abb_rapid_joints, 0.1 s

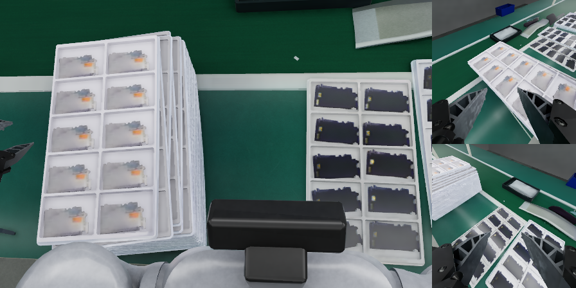R joints 15 39 -17 -139 50 39 39, 289 -281 280, 59 41 -70, 63 -77 8, 54. L joints 5 38 0 -112 -50 17 -60, 268 430 291, 56 -41 -72, -65 -76 -7, 55. Camera -16 1 1002, 36 12 -93, 4 -99 -11
T_ROB_R: MoveAbsJ [14.6,39.4,-17.0,-138.9,50.2,38.6,38.6], vmax, fine, tool0;
T_ROB_R: g_MoveTo 54.1;
T_ROB_L: MoveAbsJ [4.5,37.8,0.0,-111.5,-49.8,17.4,-60.0], vmax, fine, tool0;
T_ROB_L: g_MoveTo 54.5;

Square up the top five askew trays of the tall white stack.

T_ROB_R: MoveAbsJ [15.0,36.5,-18.3,-139.8,50.3,39.7,36.6], vmax, fine, tool0;
T_ROB_R: g_MoveTo 53.6;
T_ROB_L: MoveAbsJ [5.3,35.9,-0.7,-110.1,-48.0,16.8,-61.3], vmax, fine, tool0;
T_ROB_L: g_MoveTo 53.6;
